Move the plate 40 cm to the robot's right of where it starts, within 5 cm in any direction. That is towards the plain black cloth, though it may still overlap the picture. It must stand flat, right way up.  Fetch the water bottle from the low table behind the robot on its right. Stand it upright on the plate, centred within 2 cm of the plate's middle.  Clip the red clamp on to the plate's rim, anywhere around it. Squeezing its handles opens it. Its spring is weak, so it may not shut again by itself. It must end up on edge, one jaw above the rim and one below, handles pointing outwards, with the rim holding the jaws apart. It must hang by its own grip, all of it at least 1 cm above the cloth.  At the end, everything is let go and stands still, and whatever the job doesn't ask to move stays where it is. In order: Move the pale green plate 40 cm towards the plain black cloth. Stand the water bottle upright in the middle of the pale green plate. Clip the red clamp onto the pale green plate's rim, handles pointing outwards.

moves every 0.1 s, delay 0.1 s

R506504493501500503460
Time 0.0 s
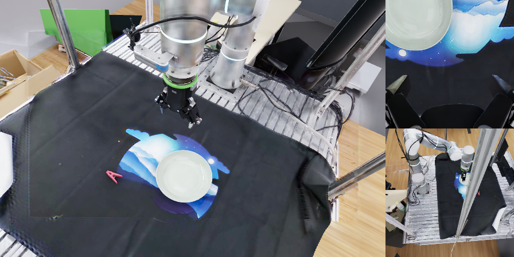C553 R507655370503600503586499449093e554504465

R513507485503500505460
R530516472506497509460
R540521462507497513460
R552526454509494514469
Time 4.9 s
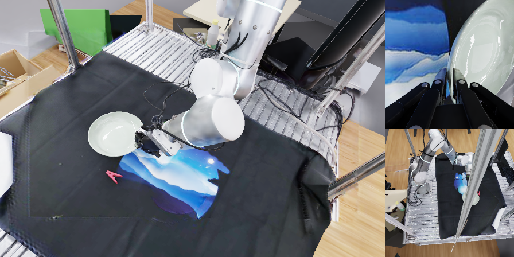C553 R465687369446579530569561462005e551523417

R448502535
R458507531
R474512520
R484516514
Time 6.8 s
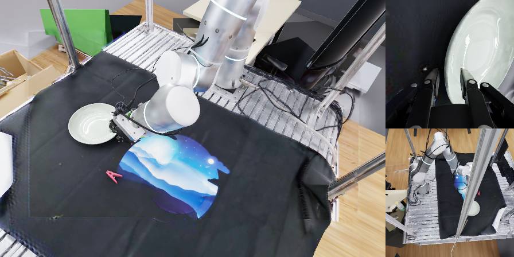C553 R450693381447578533567562460026e544525418

R519470503496499494540
R514467529492500489539
R509466549490501485525
R504463566489504484511
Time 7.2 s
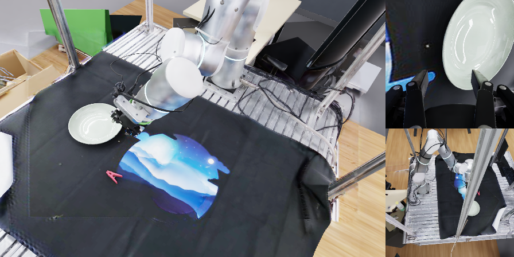C553 R456682388459588524578548460066e545515435

R503462567489504484500
R504463565489504485500
R503464563490504487500
R503468563491503490500
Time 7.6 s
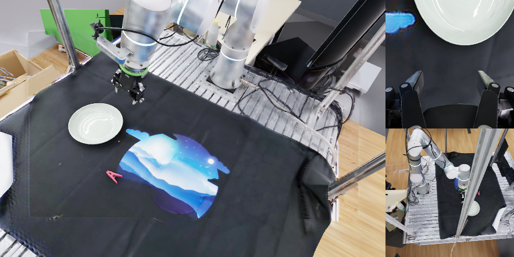C553 R459670415481597514586523454065e549505464

R502471563492503491500
R502476567494504493500
R499478568495505495500
R502482570496504497500
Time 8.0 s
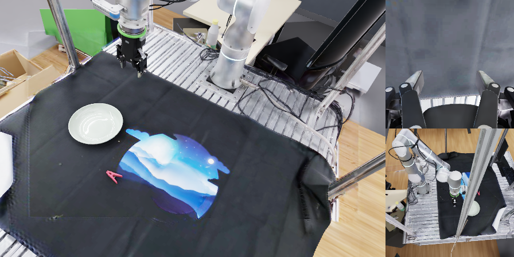C553 R461661440492599506588510454065e559503483

R503486571496504498500
R505489572497504498500
R505490573498504498500
R506490573498504499500e529504514
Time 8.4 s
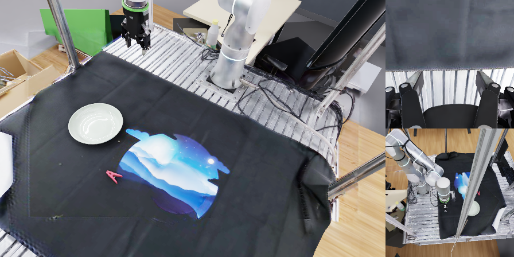C553 R462657467496600504588506453065e570504494

R507490572498504499500e527504509
R511491573499505499500
R513490571498505499500
R521492569498506499500
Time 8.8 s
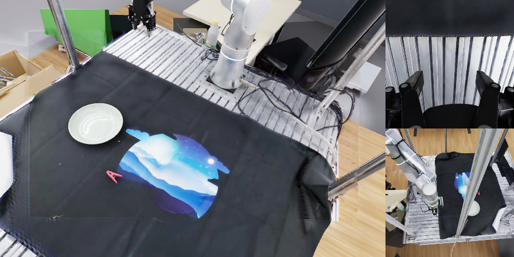C553 R467653498498600502588503452065e582506499

R526493568498507499500
R534494564498506499500
R539495561498508499500
R546497555498508500500e541510495
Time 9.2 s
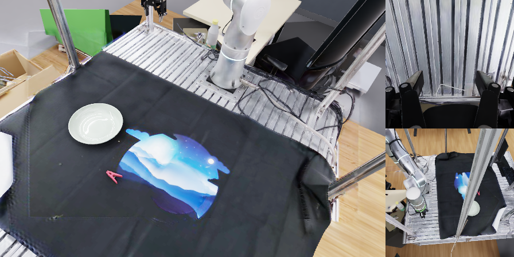C553 R478651520500600502585501448065e593509500

R550498551499508500500e543512489
R558500546499509500500
R560501540499509500500
R564502534499510501500
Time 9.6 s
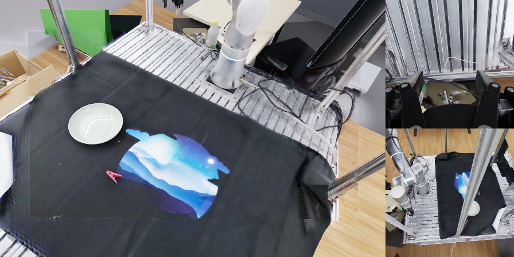C553 R499651538501600501580500440065e609514496

R565502530499510501500
R566503527499510501500e544521463
R566503527499510501500e535518458
R568503527500511501500
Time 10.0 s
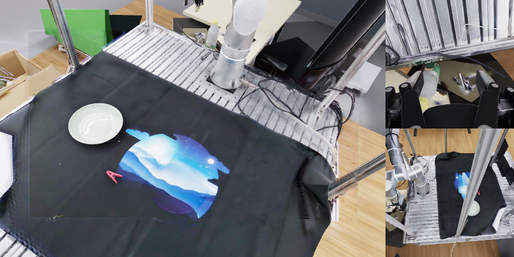C553 R524651550501600501574500433065e625521485

R568503527499511501500
R562510523499509501500
R555516520499509501500
R537521509498507501500e473480473
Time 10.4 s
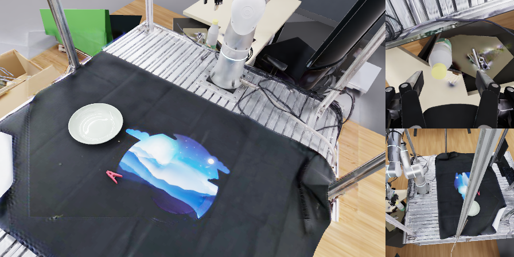C553 R548654561500600502567501426065e628523472

R523523502498504500500e439460474
R519516500499503496500
R517509499500503495500
R505503499
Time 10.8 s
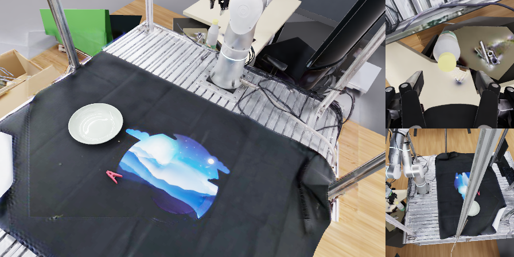C553 R553659562500600500564500423065e617516465

R501501498
R500501498e503501502
Re504502502
R499501498
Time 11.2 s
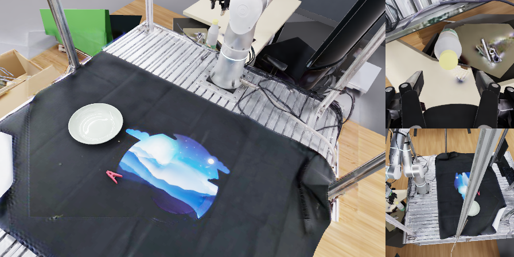C553 R554660561500600501564500423065e614515465

hold
Re504502502
Re505502502
Re505502502
Re505502502
Re505502502
Re505502502
Re505502502
R500509500
R500518501
R508527500499501497500
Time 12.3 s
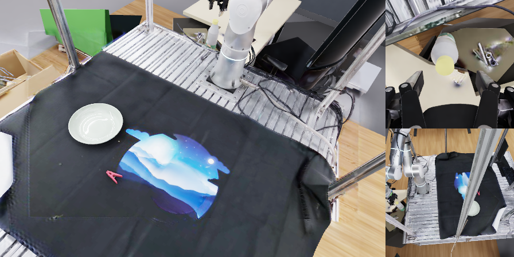C553 R551662562497600501565503424065e607511466

R509531499499500497500
R509529498499500497500
R510526497498501497500
R507515497498500497460
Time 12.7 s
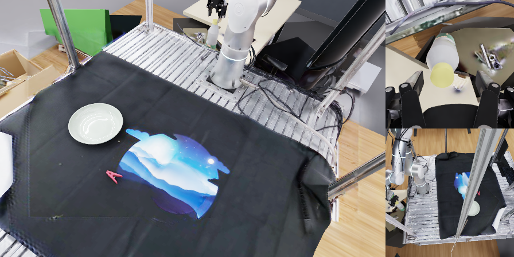C553 R552672562498600501565502424065e589505470

R505507497499500498460
R501501500500500499460
R501500501500500500460
R500500501500500500466
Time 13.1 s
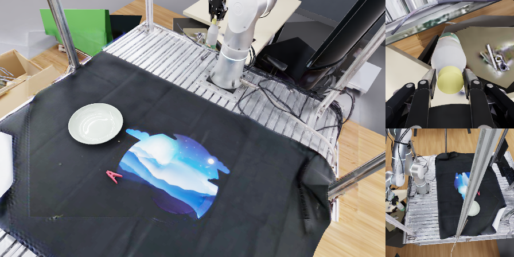C553 R553674561500600500565500424033e584504473

R500500501500500500467e491499499
R500500501500500500467e491499499
hold
hold
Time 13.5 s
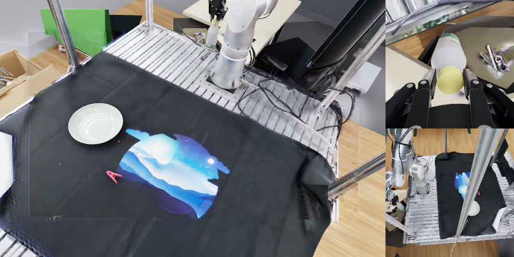C553 R553674561500600500565500424033e583504473

hold
hold
R500490501
R500479502
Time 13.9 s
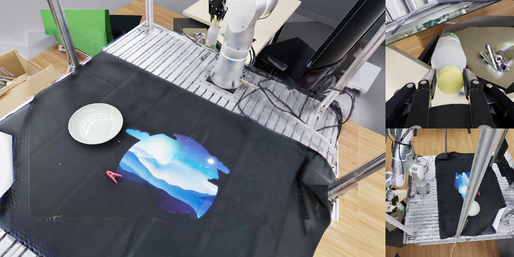C553 R554674560501600498564498423032e585504470

R498458507
R495441513503500502490
R491427518504500502490
R491421520505500502490
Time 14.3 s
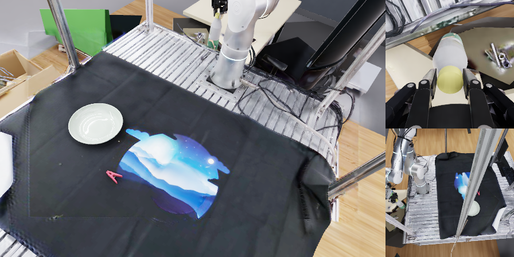C553 R555657558502600495564495423032e593508460

R479423514505496503490
R468428507505492503490
R449451494504487502490
R436470486503483502490
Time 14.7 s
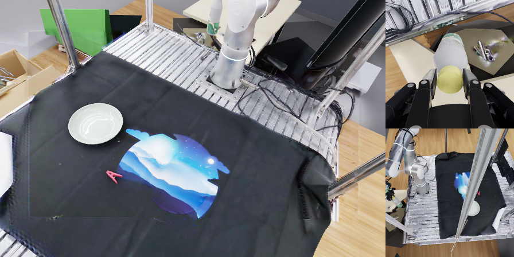C553 R545634558501600498570498428032e601511452

R432487475502480501490
R433493473502480500490
R433496471501479500490
R432496471501479500490
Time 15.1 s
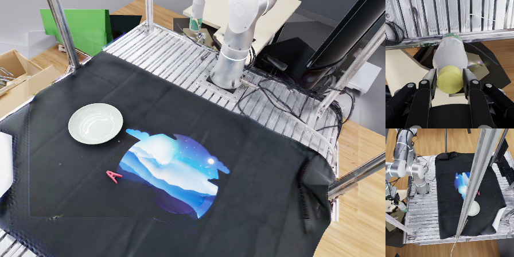C553 R520631548500600499586500448032e602511458

R433496470501480500490
R434496468501480500490
R436497463500480500490e484492531
R438497459500479500490e482492530
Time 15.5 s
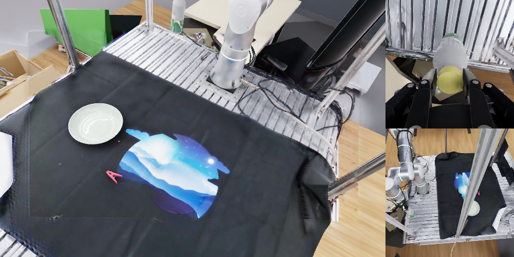C553 R497631536500600500596499471032e597508467

R441498454500479500490
R443498451501480501490
R448498446501480501490
R452498442500480500490
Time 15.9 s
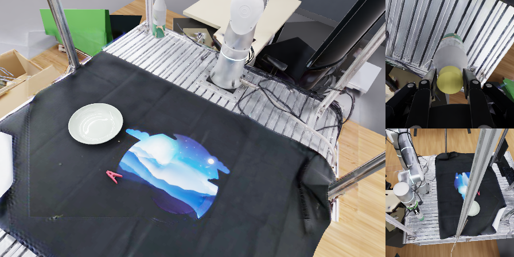C553 R476631519500600500600500497032e589505476

R457499439500481500490
R459499437500481501490
R465500433500481501490
R469500431500481500490
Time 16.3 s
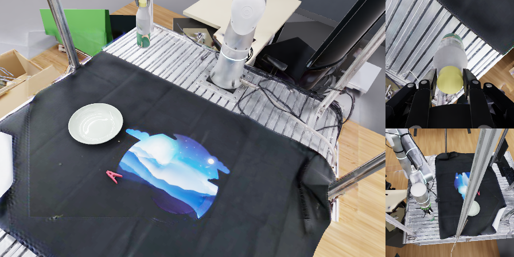C553 R461631496500600500598500521032e581504480

R473500430500482500490
R475500429500482501490
R477500428500482501490
R479500428500483500490
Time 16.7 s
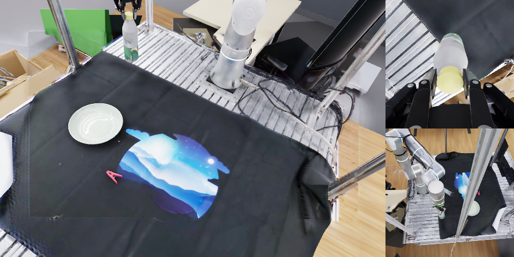C553 R452632470500600500590500543032e571503483

R479500427500483500490
R479500427500482501490
R480500426500483501490
R481500425500483500490
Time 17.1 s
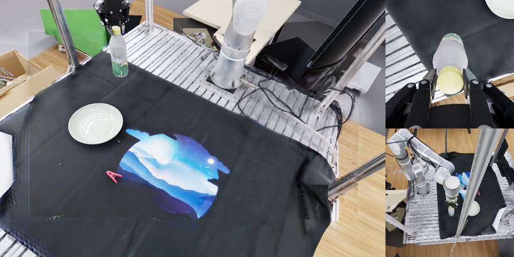C553 R445633445500600501579499561032e558504482

R481501425499483500490
R480501425499483500490e459507479
R481501426499483500490e459509474
R479500427500484501490
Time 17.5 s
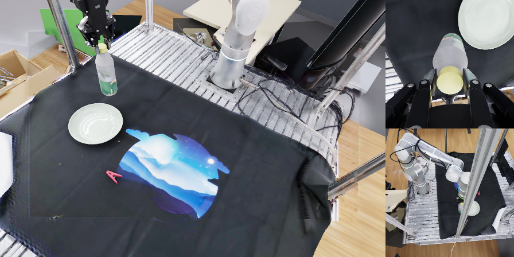C553 R438634418501600500563499577032e542506477

R480505433500486501490
R483511438499488501490
R489520455500492500490
R493524469500495500490
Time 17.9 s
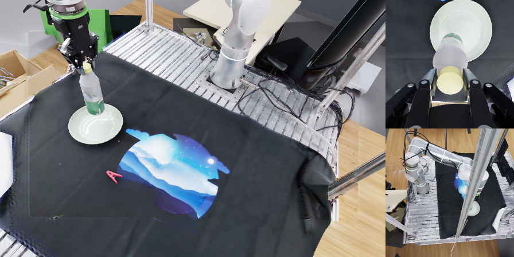C553 R431638396500600500551500586032e529511469

R496525484
R498523492
R498513498
R498504501
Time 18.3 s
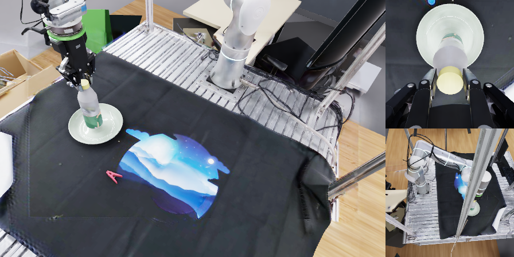C553 R431647391501600500549500587032e524513466

R496498501
R496497501
R496497501
R497497500
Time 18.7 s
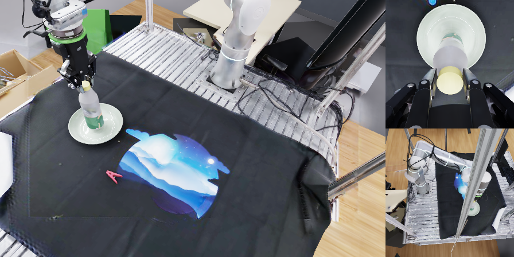C553 R431647392501600500549499587032e524514465

R497497500
R497497500
R498497500
R498497499
R499498499
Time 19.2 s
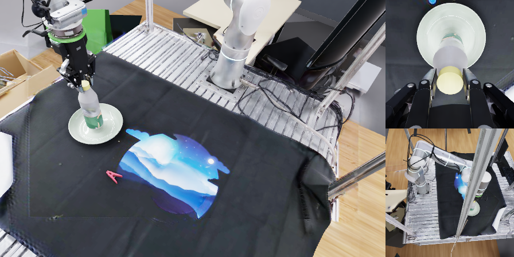C553 R431647392500600500549500587032e524513465

hold
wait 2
R500502499500500498490
R501504498501500496490
R501508498501500496490
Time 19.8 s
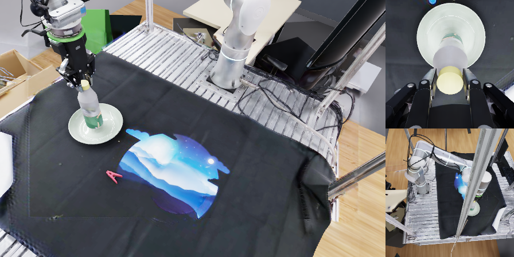C553 R431647392502600501549498587032e523514465

R500510497
R501508498
R502505499
R501503500500500499530
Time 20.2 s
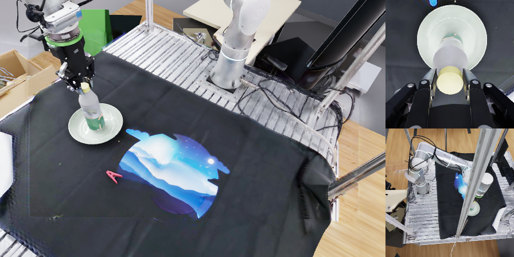C553 R431649391504600501548497588032e520515464

R501502500500500499530
R501502500500500499530
R502502500500500499522
R504504501500500499508
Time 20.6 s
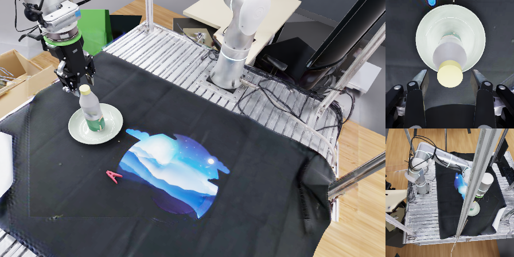C553 R430648391503600501548497588062e520515464

R504505502
R504504502
R503503502
R503503501
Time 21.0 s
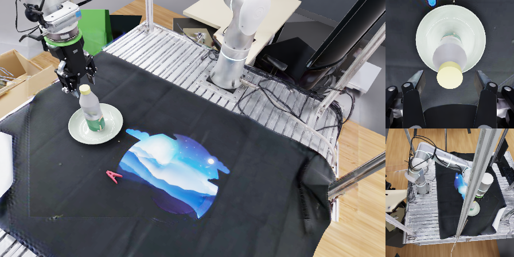C553 R430649391504600501548497588062e520515464

R503503501
R503503501
R503503501
R503503501
R502503502
R502503502
R502503501
R502502501
R501502500
R501502500
R501502500
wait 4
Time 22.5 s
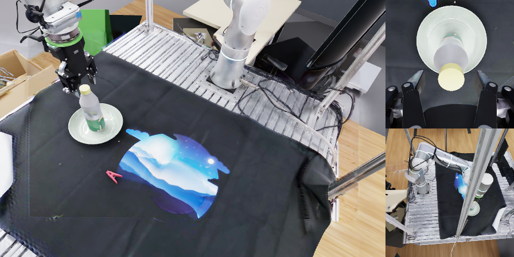C553 R431650391504600501548497588062e520515464

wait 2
R500490500
R500480500
R501468494
R503462488500500503500
R516473470502500506500
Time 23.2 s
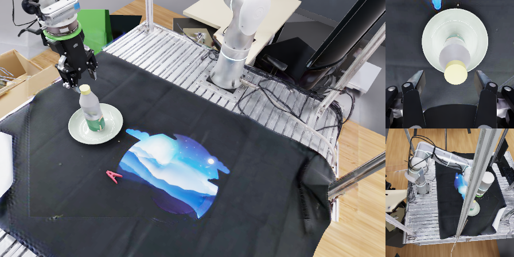C553 R432641391505600502549495587062e523514463

R530486454503498509500
R542511446506496513488
R544530450509496516488
R547548459511494517488
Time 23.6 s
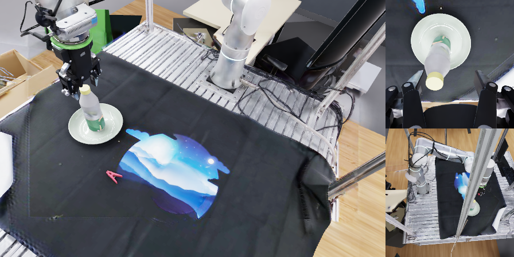C553 R440641373485598509553500585050e528513458

R543558467513494518500
R540563473514495518500
R538565472514496518500
R536564471514496518500
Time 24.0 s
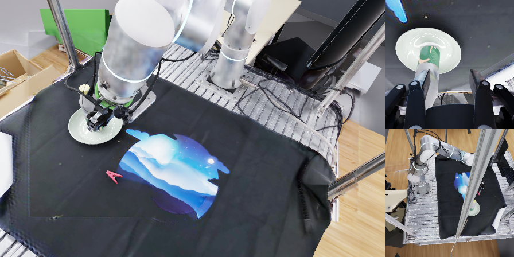C553 R451659360457587524552502585050e530518441

R535563470514496518500
R531558473511496514500
R525553475508496509500
R514538484505498505500
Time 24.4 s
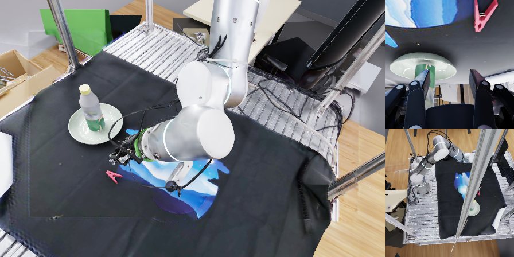C553 R462680350440573533550501587050e532530418

R507528489503499502500e509520474
R501513494e507509487
R499504497
R498500498
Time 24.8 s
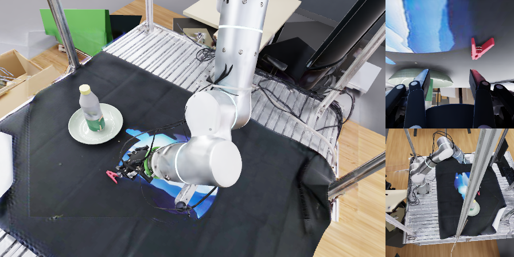C553 R463687348439571535549499587050e534537409

R499499498
hold
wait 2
R496503491
R493506483
